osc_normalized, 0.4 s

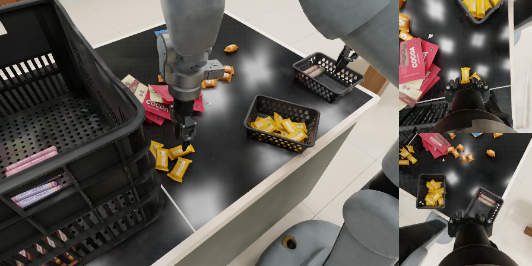R 344 -204 137, 18 11 -98, 50 -87 -1, 44. L 449 302 45, 1 10 -99, -98 19 1, 45. Camera 51 535 626, 52 -39 -76, -60 -80 0

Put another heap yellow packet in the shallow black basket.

[0.000, 0.000, 0.000, 0.000, 0.000, 0.000, 0.14, 0.006, 0.015, -0.162, -0.005, -0.005, 0.030, 0.15]
